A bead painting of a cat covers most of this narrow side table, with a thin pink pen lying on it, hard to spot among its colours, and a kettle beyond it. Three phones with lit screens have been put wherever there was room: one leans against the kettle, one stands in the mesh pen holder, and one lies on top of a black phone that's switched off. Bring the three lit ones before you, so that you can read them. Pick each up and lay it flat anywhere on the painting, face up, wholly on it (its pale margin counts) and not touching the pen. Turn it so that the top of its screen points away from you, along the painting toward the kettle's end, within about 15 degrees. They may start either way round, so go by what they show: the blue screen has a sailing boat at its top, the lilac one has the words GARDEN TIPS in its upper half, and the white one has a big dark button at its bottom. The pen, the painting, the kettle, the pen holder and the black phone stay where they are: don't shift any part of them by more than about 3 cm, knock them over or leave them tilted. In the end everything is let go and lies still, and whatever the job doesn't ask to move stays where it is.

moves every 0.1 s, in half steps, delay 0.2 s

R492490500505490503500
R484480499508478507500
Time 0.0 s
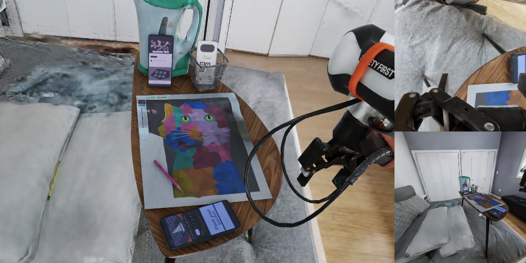C544 R575642361476596484407472477088e555551260

R467478499515460513500
R454478495520446518500
R439484490523436524500
R426492487526432527500
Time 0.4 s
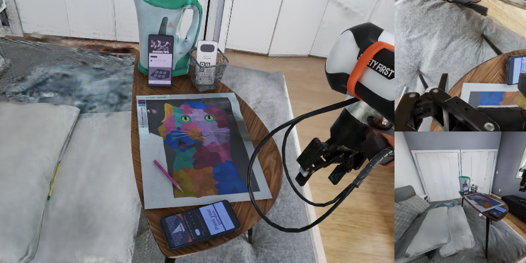C544 R571641362475596485414471458088e557552258

R413502484527428529500
R407508485529428529500
R399514486530428528500
R398520491530428528500
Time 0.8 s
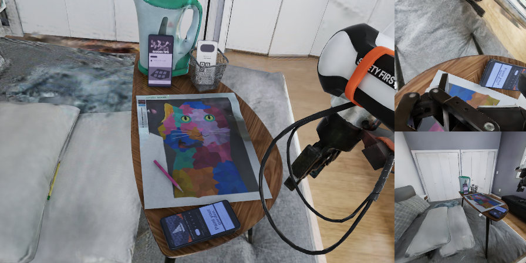C544 R561641361470594485435468431088e561555254

R396524493533428530500
R397528495533428530500
R399530495533430530500
R401530494531430530500
